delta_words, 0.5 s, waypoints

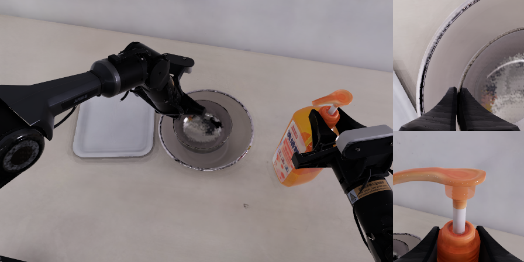R 216 462 296, -20 10 98, 98 1 20, 34. L -45 637 416, 19 97 18, 90 -10 -42, 5. Camera 730, 0 87 50, 100 0 0

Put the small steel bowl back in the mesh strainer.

R right 0 close 34 L right 8 down 13 away 2 tipaway 1 tipright 1 close 5
